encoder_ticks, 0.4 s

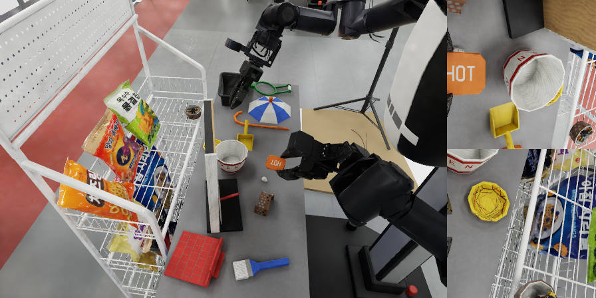R joints -31 -51 21 -97 -81 72 -10, 514 -257 132, 43 38 -82, 33 -91 -25, 24. L joints 13 16 -9 -137 81 66 48, 337 15 130, 52 -49 -70, -22 -87 44, 43. Camera 433 588 763, 9 -69 -71, -99 -13 -1
1690,1466,2286,944,1126,2866,1937,24,2194,2227,1942,485,2970,2799,2598,43

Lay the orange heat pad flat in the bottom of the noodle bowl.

1690,1466,2286,944,1126,2866,1937,24,2000,2209,1858,629,3091,2814,2718,0
